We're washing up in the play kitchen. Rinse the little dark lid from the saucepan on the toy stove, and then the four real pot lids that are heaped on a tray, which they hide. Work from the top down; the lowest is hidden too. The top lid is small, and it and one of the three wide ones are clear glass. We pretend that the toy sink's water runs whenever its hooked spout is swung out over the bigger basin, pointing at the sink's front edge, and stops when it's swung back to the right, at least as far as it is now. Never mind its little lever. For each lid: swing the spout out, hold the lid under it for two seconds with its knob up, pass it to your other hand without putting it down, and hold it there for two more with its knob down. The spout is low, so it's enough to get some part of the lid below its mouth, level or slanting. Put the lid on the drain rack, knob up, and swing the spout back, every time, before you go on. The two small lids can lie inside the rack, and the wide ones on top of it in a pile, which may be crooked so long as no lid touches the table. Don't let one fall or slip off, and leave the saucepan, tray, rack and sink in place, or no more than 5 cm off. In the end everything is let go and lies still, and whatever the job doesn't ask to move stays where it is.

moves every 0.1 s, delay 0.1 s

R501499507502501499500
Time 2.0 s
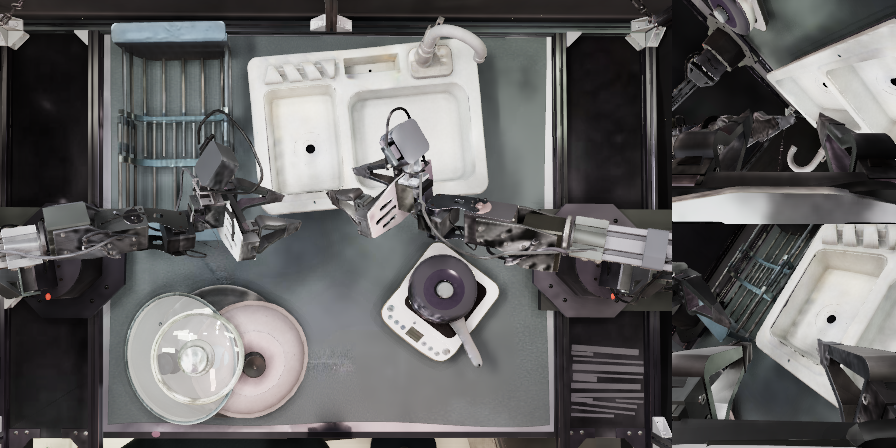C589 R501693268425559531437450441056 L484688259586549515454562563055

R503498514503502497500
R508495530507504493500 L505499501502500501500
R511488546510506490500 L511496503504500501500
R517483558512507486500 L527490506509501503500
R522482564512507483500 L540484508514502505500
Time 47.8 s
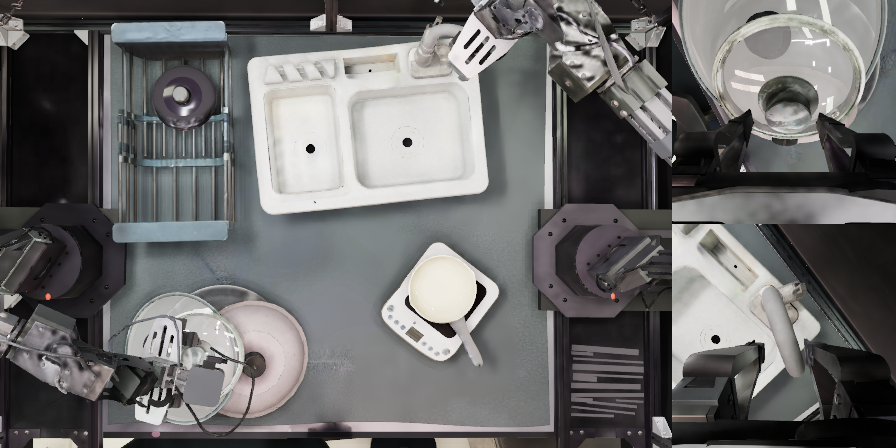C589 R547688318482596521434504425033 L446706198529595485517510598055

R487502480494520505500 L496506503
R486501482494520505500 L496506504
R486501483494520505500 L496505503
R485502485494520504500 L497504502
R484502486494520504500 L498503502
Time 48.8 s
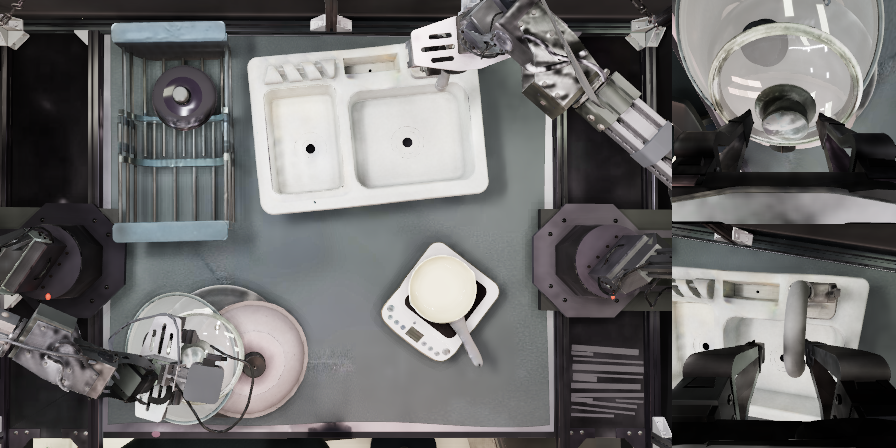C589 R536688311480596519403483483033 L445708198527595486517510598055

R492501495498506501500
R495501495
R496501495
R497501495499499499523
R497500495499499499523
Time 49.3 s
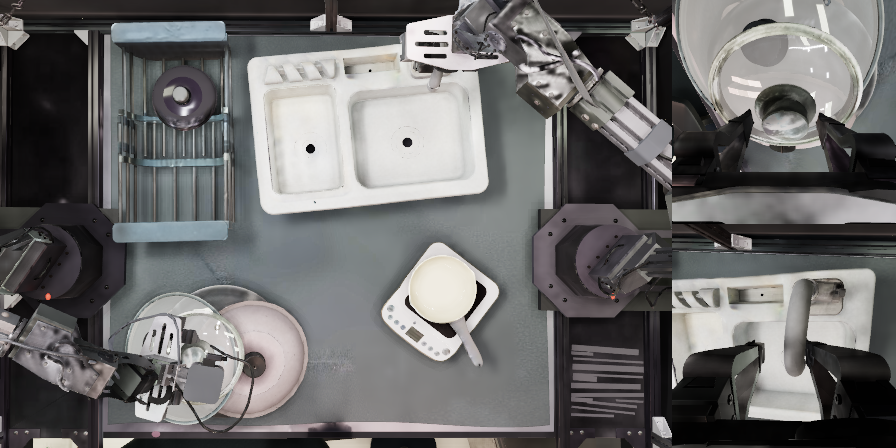C589 R534688311480596519402481492037 L445708198527595486517510598055

R498501496499500499513
hold
hold
R502500501
hold
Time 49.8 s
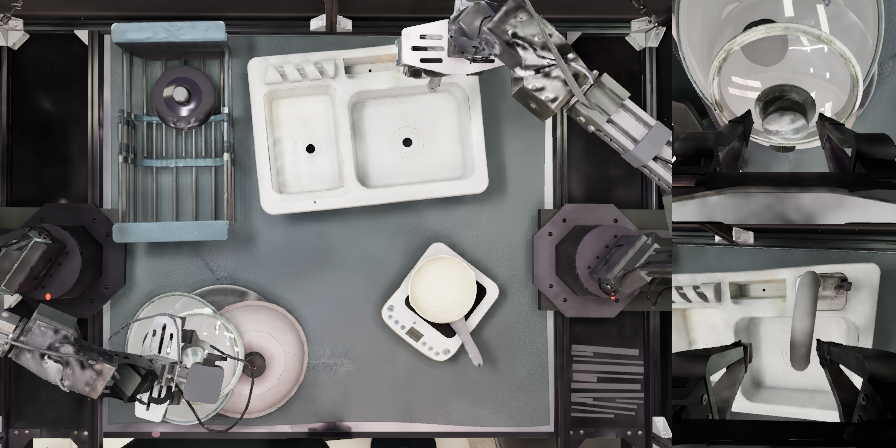C589 R533688310480596517402482491054 L445708198527595486517510598055

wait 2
R500498501 L500500501500500500460
R501496500 L500500500500500500460
R502486499 L500500500500500500460
R503476498 L499500500500500500461
R504466498 L499500500500500500461
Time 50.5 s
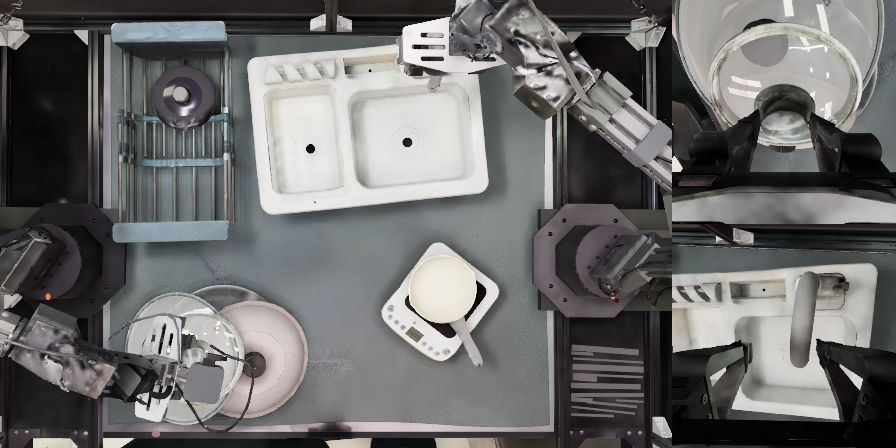C589 R533686310481597517402482491054 L445708198527595486517510598041

R504460497 L500501500500500500461
R504466497
R504474497
R503485499
R502490499
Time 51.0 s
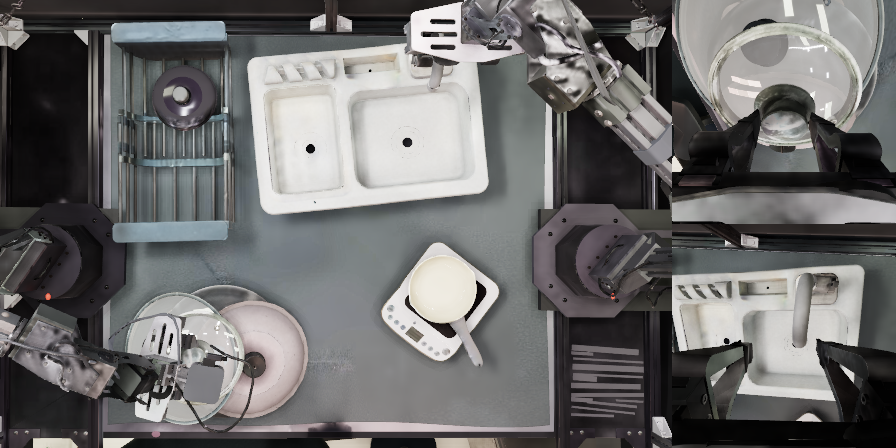C589 R534675309482597517402483492054 L445708198527595486517510598041

R502494499
R501494499
R501494499
R502494499
R501496499
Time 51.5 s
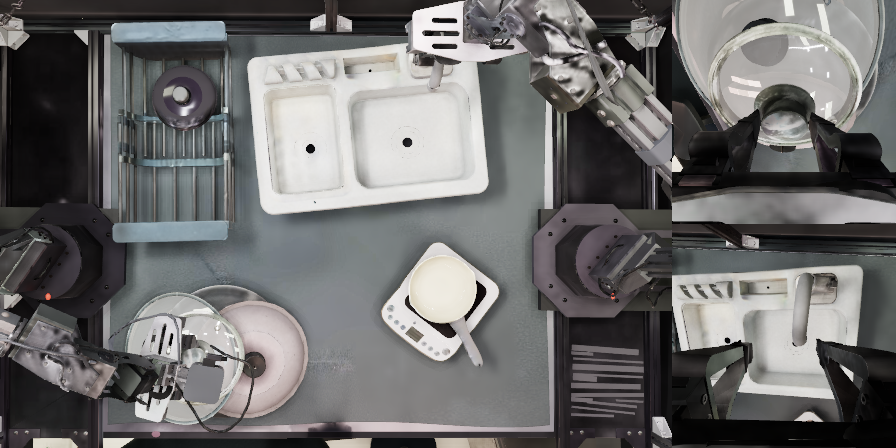C589 R534674309481597517402483492054 L445708198528595486517510598041

R501497500
hold
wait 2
R501498494500501503500 L499498500
R501496488500502505500 L500495501
R504492472500506511500 L500488502
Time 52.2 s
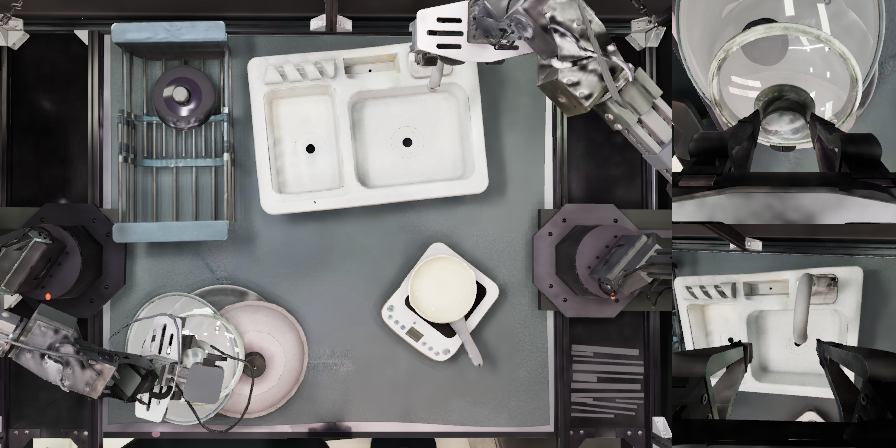C589 R535671308479596518402480492054 L445708198527595486517510598041

R504490458499508515500 L501481502
R504485444499509520500 L507474506
R505484437498510522500 L514469510500500497490
R505485434498511523500 L525470521501499495490
R506486434498511523500 L532471529502499494490
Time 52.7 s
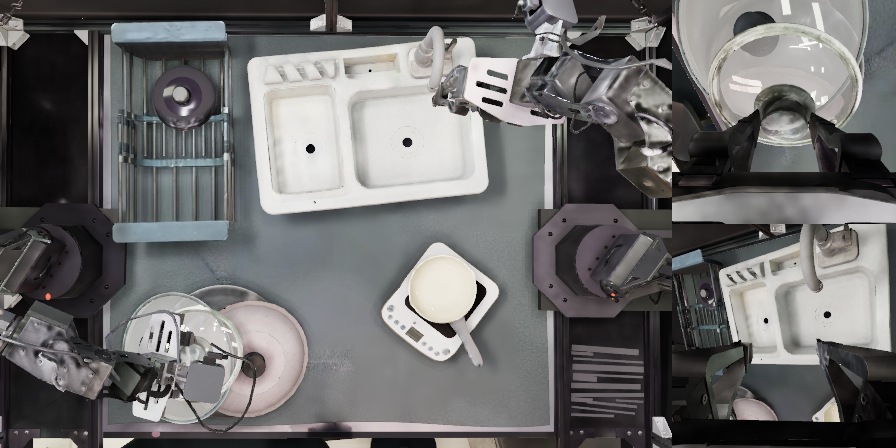C589 R537662288455586524412452507054 L446703202526596488517508598041

R505488437498510522500 L539476538503497494490
R505490440499509521500 L543479543503496494490
R504494448499508517500 L546486546502493495490
R502497455500506514500 L548489549501491495490
R500503471502504507500 L549491550501489494490
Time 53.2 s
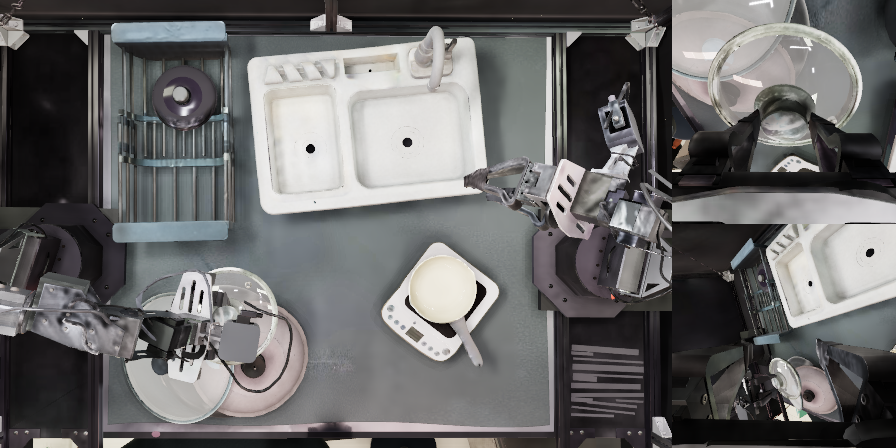C589 R541650261431565531440424525054 L462697219531595494513502599041

R498507482503502503500 L550491551501488494490
R497511495503501498500 L551491550500488494490
R497513500503500496500 L550492551500489494490
R496514502502500495500 L551491551501489493490
R495515501502500495500 L551490552501489493490
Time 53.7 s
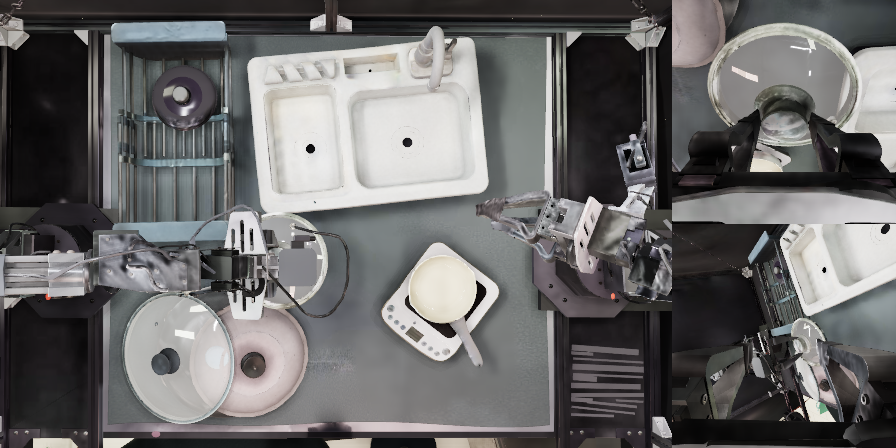C589 R543647255425558533448419527054 L481698241536593502495500600041

R495515501501500495500 L551489551501489493490
R495515501501500495500 L550489553501489494490
R495513500501499495500 L550487553501489493490
R497509501501500496500 L550487553502488493490
R499505500 L549486553502488493490
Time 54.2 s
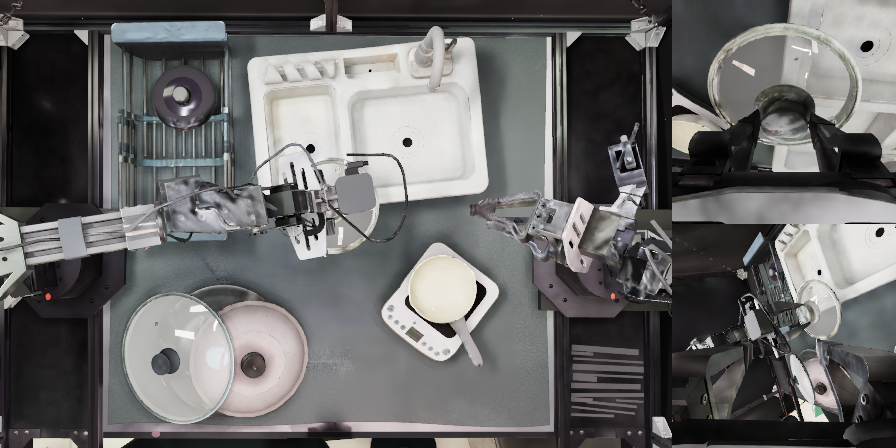C589 R542650255428560533446420526054 L501699263539591509479500598041

R500503500 L549485553502489493490
L546485551502490494490
L542484549501491494490
L536484544501494495490
L532483542501497495490
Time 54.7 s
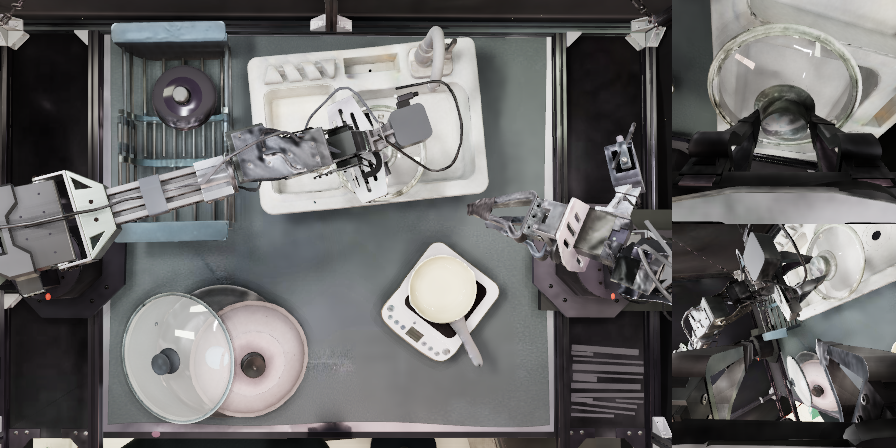C589 R541651255429561534444421526054 L520701284540590516465499594041

L525482534501499495490
L521481527501500495490
L514479517502500496490
L509478509502500496490
L506476504502500496490
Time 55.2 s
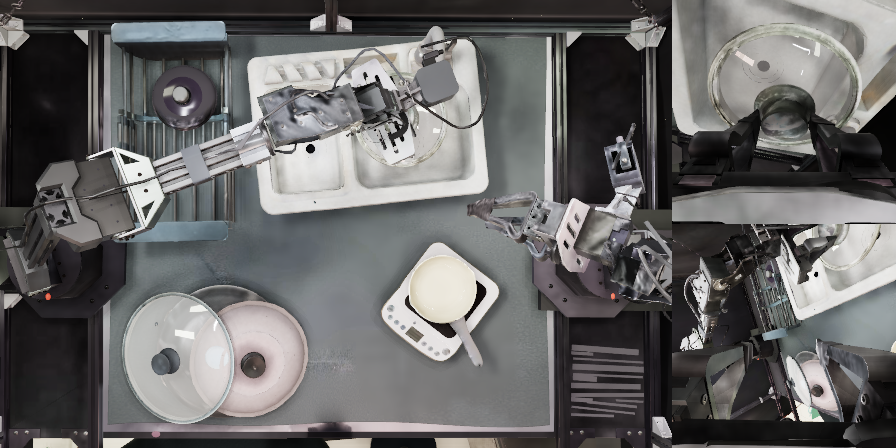C589 R542651255429561534444421526054 L528703297540590517462499593041

L505476502502500495490
L504476502502500495490
L504476501501500495490
L503476501501500495490
L503476501501500495490
L502478502502500496490
L502479501502501496490
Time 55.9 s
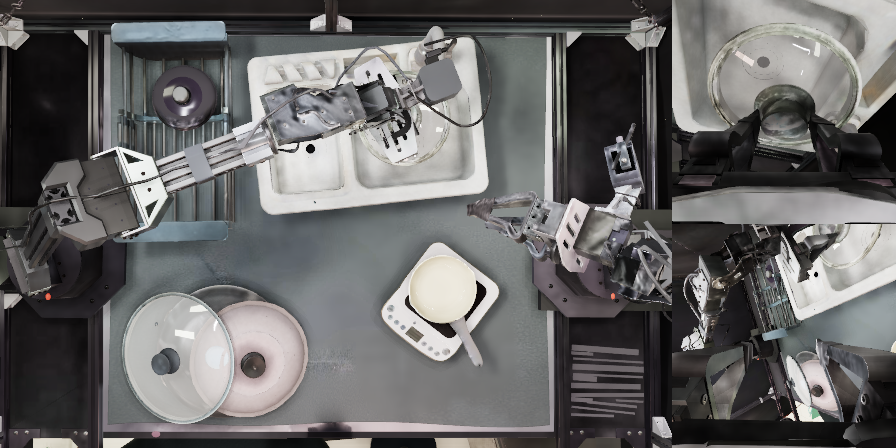C589 R541651255429561534444421526054 L529702297541590517462500593041

L501482500501501497490
L500487501
L501493500
L500498500
hold
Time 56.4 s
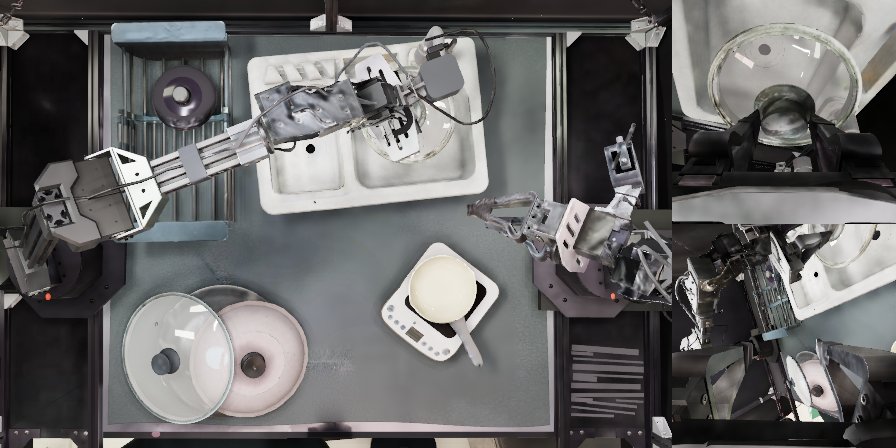C589 R541651255429561534444421526054 L529697297544588518463500593041

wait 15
L499502501
hold
hold
hold
hold
hold
hold
hold
L499500498
L498500497
L493497489498500500490
L489495481
L484490472494504500490
L482490463491509501490
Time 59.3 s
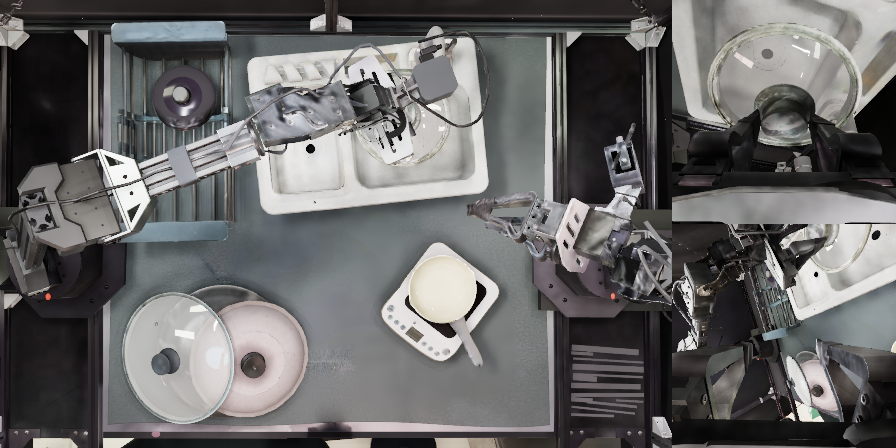C589 R541651255429561534444421526054 L526695295544588516463501593041

L483487466487518499490
L484487471483525497490
L484488479481528492490
L482487489480528487490
L482487489482525479490
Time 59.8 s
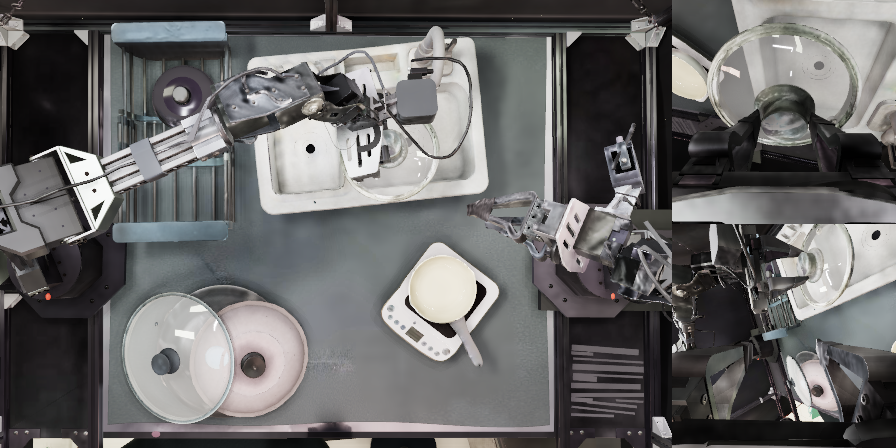C589 R541651255429561534444421526054 L520689282550585483498520598041

L482485485483523474490
R495502502 L483484481486516468490
R490505503 L482485479488511465490
R476513508 L482485479492503463490
R466520512 L482488480494497463490
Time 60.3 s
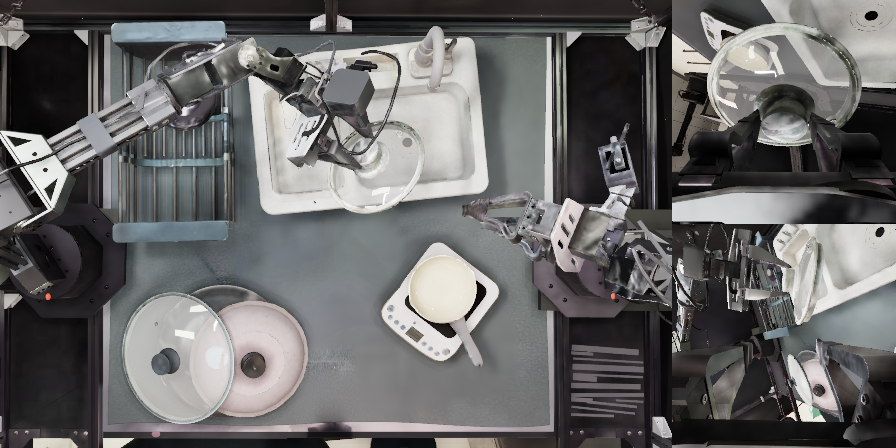C589 R539652255428561534445421526054 L512681277572552454540523589041

R461526515 L485491483496493470490
R459529515 L487494486496491476490
R465528514 L492498491496493486490
R470525514 L496502494495495493490
R478521512 L500506495495498498490
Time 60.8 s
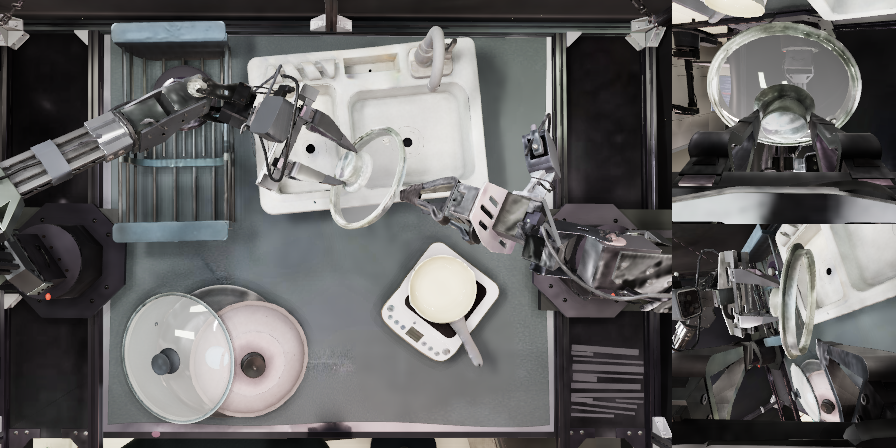C589 R522662260428561534444421526054 L506675272590520462538504592041

R482518511 L501507493496500500490
R489511508 L501507494496501500490
R494507506 L501507494496501500490
R498503504 L502506495497501501490
R501501503 L502508497
